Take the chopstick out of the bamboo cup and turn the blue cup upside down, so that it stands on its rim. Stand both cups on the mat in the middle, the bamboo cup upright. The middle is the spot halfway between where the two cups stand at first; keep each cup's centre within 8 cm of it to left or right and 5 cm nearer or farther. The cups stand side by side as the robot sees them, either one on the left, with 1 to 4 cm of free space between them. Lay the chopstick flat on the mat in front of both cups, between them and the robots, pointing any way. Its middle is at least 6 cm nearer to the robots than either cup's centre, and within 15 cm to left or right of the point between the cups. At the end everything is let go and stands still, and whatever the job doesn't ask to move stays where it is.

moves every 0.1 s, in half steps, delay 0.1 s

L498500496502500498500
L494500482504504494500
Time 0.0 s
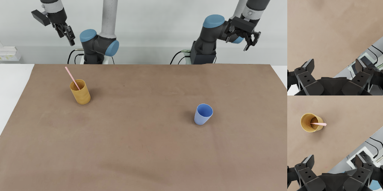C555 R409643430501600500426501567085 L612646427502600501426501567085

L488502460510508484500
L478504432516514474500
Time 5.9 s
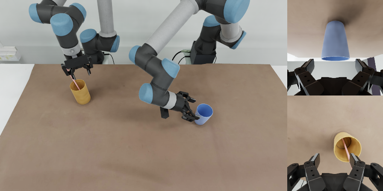C555 R424674402500600500411500455055 L566688363585553506493500600085

R500546500500500500488 L528540504
R500542500500500500491 L526536502
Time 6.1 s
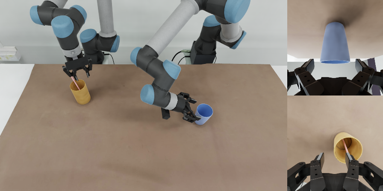C555 R424676402500600500411500455043 L568690363585553506493500600085

R500544500500500500495 L528532502
R500544500 L532530502
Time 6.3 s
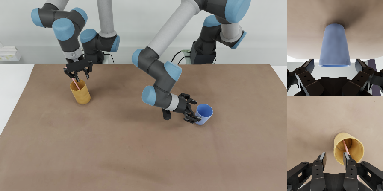C555 R424679402500600500411500455036 L570693364585553506493500600085

R500546500 L536530502
R500548500 L538530502
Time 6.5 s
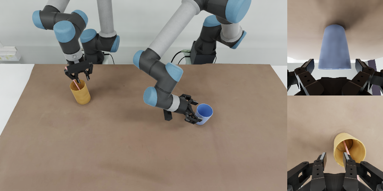C555 R424681402500600500411500455036 L571695364585553506493500600085

R502546500 L538528502
R502544500 L536526502
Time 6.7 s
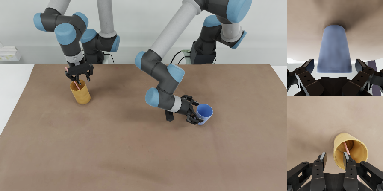C555 R424684402500600500411500455036 L573696364585553506493500600085

R502540500 L534522502
R500536500 L530520502
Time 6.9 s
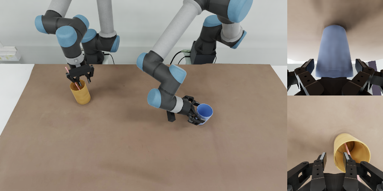C555 R424687402500600500411500455036 L576698364585553506493500600085

R500526500 L524514500
R500518500500500500464 L516510500500500500460
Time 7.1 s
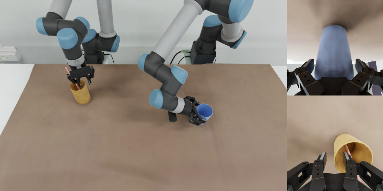C555 R424689402500600500411500455036 L577699364585553506493500600085

R500510500500500500464 L510506500500500500460
R500506500500500500464 L506502500500500500460
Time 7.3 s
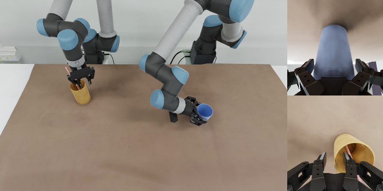C555 R424690402500600500411500455036 L578700364585553506493500600085

hold
R500500500500500500472 L502500498500500500460
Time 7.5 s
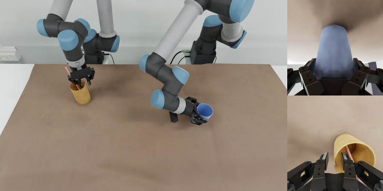C555 R424691402500600500411500455021 L579700365585553506493500600074

R500500500500500500487 L502500498500500500460
R500500500500500500494 L502500498500500500460
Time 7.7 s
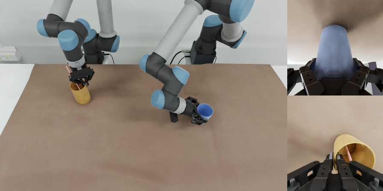C555 R424691402500600500411500455006 L579700364585553506493500600072

R500500500500500500494 L500500500500500500460
R500500500500500500494
